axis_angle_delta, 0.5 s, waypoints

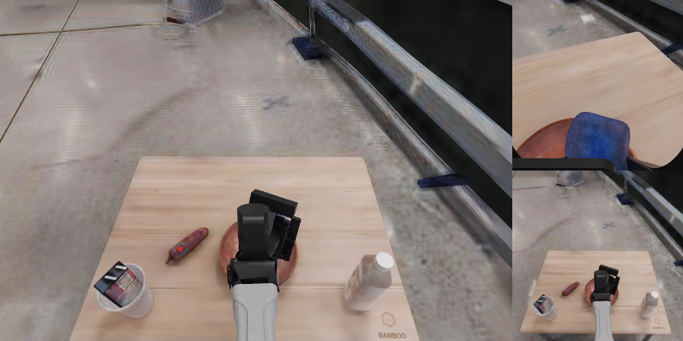R 572 -48 113, 77 -34 -54, -41 -91 1, 59. Camera 235 0 741, 66 -1 -75, -2 -100 -1

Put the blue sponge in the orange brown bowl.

position: -0.8 3.7 -2.7; rotation: 0.37 0.30 -0.88 2.9; gripper: 1.8
